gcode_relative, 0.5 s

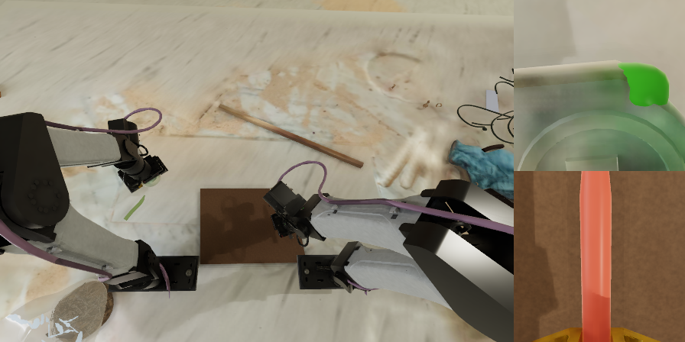R 141 -113 68, 18 6 -98, 33 -95 0, 10. L 280 324 86, 16 14 -98, 64 -77 -1, 65. Camera 6 -4 708, 44 -3 -90, -1 -100 3

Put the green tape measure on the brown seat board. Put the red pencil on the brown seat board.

T1 G91 G1 X-1.1 Y-0.1 Z-25.4 A0.0 B-0.1 C-0.1 S0.0
T2 G91 G1 X-37.3 Y-88.1 Z2.1 A0.4 B0.2 C0.0 S24.2
